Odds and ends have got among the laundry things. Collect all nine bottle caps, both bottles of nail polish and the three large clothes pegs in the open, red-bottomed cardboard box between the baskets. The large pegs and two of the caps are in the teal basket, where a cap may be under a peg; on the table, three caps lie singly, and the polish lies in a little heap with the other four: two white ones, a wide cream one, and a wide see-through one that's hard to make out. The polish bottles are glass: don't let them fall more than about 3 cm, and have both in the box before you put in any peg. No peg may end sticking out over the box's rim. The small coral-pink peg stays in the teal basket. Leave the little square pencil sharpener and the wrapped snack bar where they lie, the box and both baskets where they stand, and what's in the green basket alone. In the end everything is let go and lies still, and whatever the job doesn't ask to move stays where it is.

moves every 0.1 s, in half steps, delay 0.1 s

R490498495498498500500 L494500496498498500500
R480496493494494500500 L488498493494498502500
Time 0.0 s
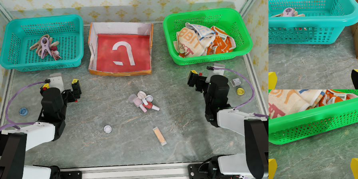C567 R577697352509545589599508486094 L424696342484541590598500517093

R467492484488490501500 L479496487488496503500
R451484479484484501500 L471490482484496503500
R441470481482482501500 L463482480482496505500
R439466483480480501500 L463480482478496505500
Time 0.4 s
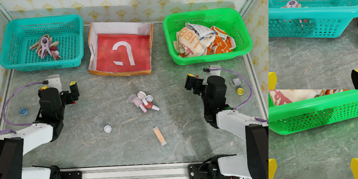C567 R573699350506551586599506490094 L421698340482546587598502520093

R437472481474480501500 L467482482474500505500
R439480475470480502500 L471486480470502504500
R438484469466480500500 L471492476466502504500
R438482467464480500500 L471494474464504502500
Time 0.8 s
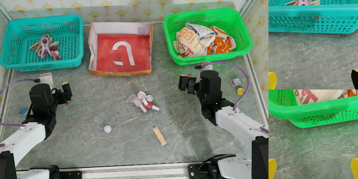C567 R564695348498560580600505499094 L414695337476555580597506524093

R436480462462478500495 L471492472462504502500
R436478462460478498495 L472490470460504500500
R436482458458478496490 L472490468460506498495
R436488454454478493490 L472490464458506496495
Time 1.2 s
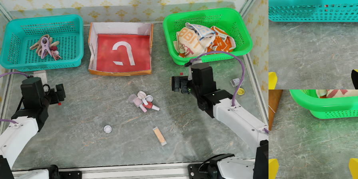C567 R554692345490572569599504510089 L408695334474568569596511525093

R437500450450478491490 L470494460454506493490
R437506444447480489490 L470498458452508493490
R437502442447478485490 L470504456449508489490
R437498440447478483490 L471510450447508487490
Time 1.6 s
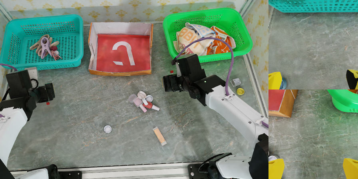C567 R541689341485585551597503524073 L400692330474580554596515524079

R437496438447478481490 L471508448445506483490
R437496434447478479490 L471504446445506479490
R438496432447478477490 L467504442445504475490
R442496431447480475490 L467502438446504471491
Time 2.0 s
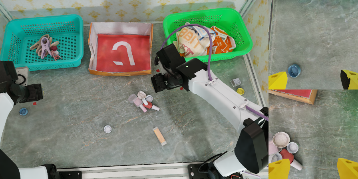C567 R528687336487594530593501536058 L392691326478592533596514523065

R469500440459488480490 L487504447457506476495
R477500441465490480490 L491502447461506474500
R481498443467490480490 L493502446465504474500
R471494452471490482494 L487500451467502474500
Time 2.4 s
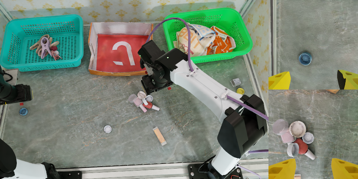C567 R519686332492599515589500545043 L385692321486598516597510523059

R478498457475492487500 L490500457473502478500
R494510460477496487500 L504508464479504481500
R504516464481498489500 L512514473483504483500
R502518470485498489500 L511518477485504483500
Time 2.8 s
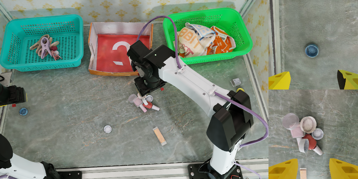C567 R514686329495600508587500549039 L381692317491599507597507524059

R498518472484498491500 L509518480487502485500
R497518474484498491500 L507514482489502485500
R499520476486500491500 L507512484491502485500
R497516478486500491500 L505512484491502485500
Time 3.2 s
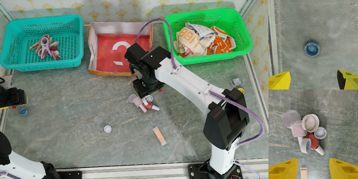C567 R513689327498600505586499551039 L380696316494600502597505524059

R497512478488500493500 L507510484491504487500
R499508480488500493500 L511504489493504490500
R503504482490500495500 L513498491495504490500
R503502482490500495500 L513498491495504490500
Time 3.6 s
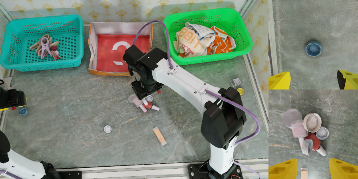C567 R512691327499600503586499552039 L379697315496600500597504524059

R503500482490500495500 L513498491495504490500
R503502482490500495500 L513498491495504490500
R503500482490500495500 L513498491495502490500
R505500482490500495500 L513498491495502490500
R505502482490500495500 L513498491494502492500
R505500482492500494500 L511498491494502492500
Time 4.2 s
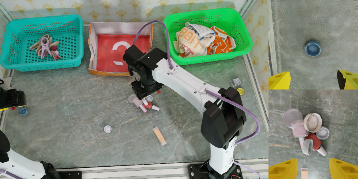C567 R512691327499600503586500552039 L379697315497600500597503524059

R505500482492500494500 L511498491496502492500
R505500482492502494500 L511498491496502494500
R505500484492502494500 L511498491496502494500
R505500484492502494500 L511498491496502494500
R505500484492502494500 L511498491496502494500
R507500484492502494500 L511498491496502494500
R505500484492500494500 L511498491496502494500
R507500484492500494500 L509498490496502494500
R507500484492500494500 L506498492496500496500
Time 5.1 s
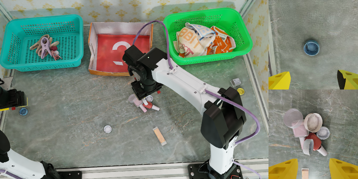C567 R512691326499600503586500552039 L380697315498600500597502523059

R507500484492500494500 L504498496
R505500484492500494500
R505500484492500494500
R505500486492500496500
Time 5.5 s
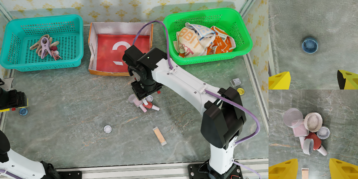C567 R512691326499600503586500552039 L381697314500600498597501523059

R505500488492502496500
R505500488492502496500
R505500488492502496500
R505500488492502496500
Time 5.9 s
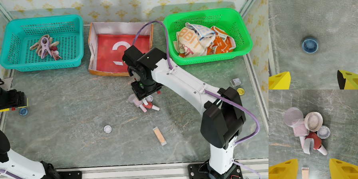C567 R512691326499600503586499552039 L381697314500600499597501523059

R505500488492502496500
R505500488494502496500
R505500490494500498500
R503500490
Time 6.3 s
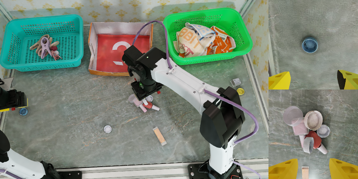C567 R512691326500600502586499552039 L381697314500600498597500523059

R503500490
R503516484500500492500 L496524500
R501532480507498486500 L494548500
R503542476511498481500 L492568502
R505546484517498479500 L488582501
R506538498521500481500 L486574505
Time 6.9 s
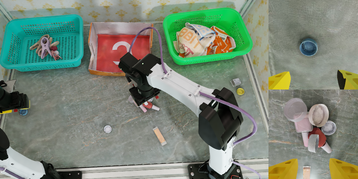C567 R511695321505600501584495554039 L381703313502600496597499523059

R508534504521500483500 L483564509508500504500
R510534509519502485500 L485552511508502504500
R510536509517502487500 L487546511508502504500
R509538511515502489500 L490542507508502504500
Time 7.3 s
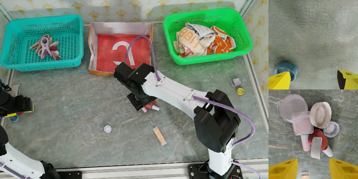C567 R511700320511599508583486554039 L380711313502600495597499524059

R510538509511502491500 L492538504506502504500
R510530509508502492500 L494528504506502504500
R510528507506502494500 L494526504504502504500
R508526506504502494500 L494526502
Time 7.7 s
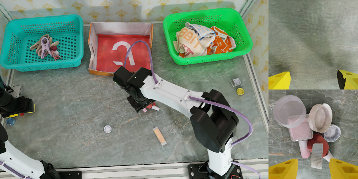C567 R511704321513599512583483554039 L380715313502600497597499524059

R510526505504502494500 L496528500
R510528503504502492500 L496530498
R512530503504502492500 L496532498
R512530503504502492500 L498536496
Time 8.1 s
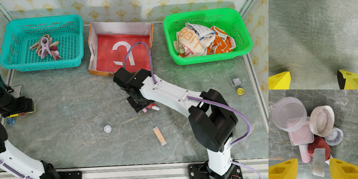C567 R511706321512598512583483553039 L380716314501600497597499524059

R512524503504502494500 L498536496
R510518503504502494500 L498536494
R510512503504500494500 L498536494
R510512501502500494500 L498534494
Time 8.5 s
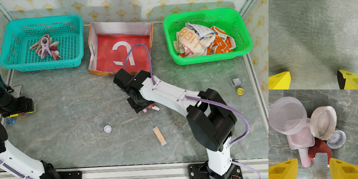C567 R511708321512598512583483553039 L380716314501600497597499524059

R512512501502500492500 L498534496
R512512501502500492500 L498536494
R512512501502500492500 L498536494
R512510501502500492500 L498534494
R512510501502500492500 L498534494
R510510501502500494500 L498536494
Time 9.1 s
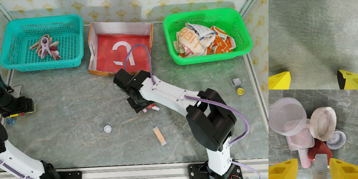C567 R511708321513598513583482553039 L380716314501600497597499524059

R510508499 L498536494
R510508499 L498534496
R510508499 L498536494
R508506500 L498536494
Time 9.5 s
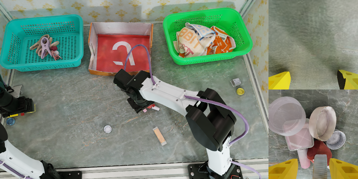C567 R511708321513598513583482553039 L380716314501600497597499524059

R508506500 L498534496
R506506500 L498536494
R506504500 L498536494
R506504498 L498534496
